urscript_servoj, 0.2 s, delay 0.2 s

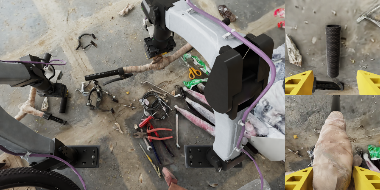R joints 27 131 112 -68 0 8, 406 -62 263, 6 2 -100, 33 -94 0, 43. L joints 24 120 53 -20 -7 25, 277 420 110, 0 13 -99, -1 -99 -13, 48. Camera 84 0 799, 26 0 -97, 0 -100 0
servoj([0.4740, 2.2787, 1.9544, -1.1880, 0.0051, 0.1410]) # right
rq_move(136) # right
servoj([0.4249, 2.0888, 0.9176, -0.3425, -0.1188, 0.4415]) # left
rq_move(123) # left

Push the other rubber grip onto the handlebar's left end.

servoj([0.4764, 2.3180, 1.9769, -1.1346, 0.0124, 0.1507]) # right
rq_move(255) # right
servoj([0.4249, 2.0889, 0.9172, -0.3425, -0.1159, 0.4415]) # left
rq_move(126) # left
